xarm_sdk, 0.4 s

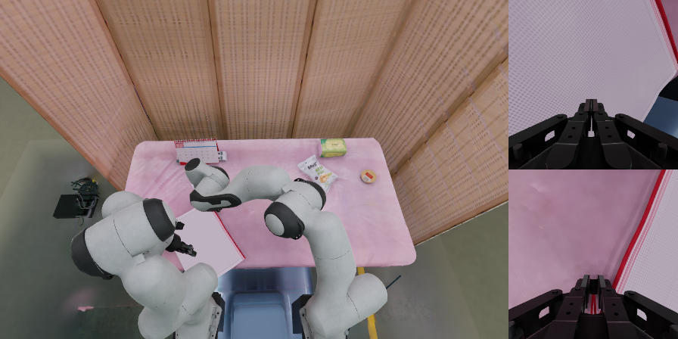R 437 205 35, -13 -23 -96, -84 54 -1, 10. L 222 303 25, -13 -56 -82, -17 -80 57, 1. Camera -92 34 1256, 52 0 -85, 2 -100 1
right.set_servo_cartesian([437.0, 205.3, 35.4, -179.5, -15.2, -122.5])
right.set_gripper_position(100)
left.set_servo_cartesian([221.7, 303.1, 24.6, 145.2, 0.5, -12.6])
left.set_gripper_position(14)

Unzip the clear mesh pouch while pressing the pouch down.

right.set_servo_cartesian([436.2, 203.3, 34.3, -179.7, -15.2, -122.2])
right.set_gripper_position(0)
left.set_servo_cartesian([217.8, 301.9, 20.9, 145.2, 0.6, -12.6])
left.set_gripper_position(1)
